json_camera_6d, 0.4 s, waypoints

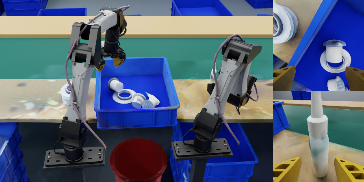R 356 -34 1415, -43 -36 83, 90 -22 37, 49. L -123 -105 1345, -17 78 61, 79 -26 55, 75. Camera 857, 0 -81 -59
{"right": {"position": [0.356, -0.034, 1.415], "rotation": [-0.053, -0.906, -0.419, 0.903, -0.223, 0.366], "gripper": 0.049}, "left": {"position": [-0.123, -0.105, 1.345], "rotation": [-0.591, -0.570, 0.571, 0.789, -0.263, 0.555], "gripper": 0.075}}

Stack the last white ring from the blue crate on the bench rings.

{"right": {"position": [0.376, -0.046, 1.360], "rotation": [-0.085, -0.896, -0.436, 0.901, -0.256, 0.350], "gripper": 0.049}, "left": {"position": [-0.081, -0.076, 1.392], "rotation": [-0.485, -0.729, 0.483, 0.788, -0.125, 0.603], "gripper": 0.075}}
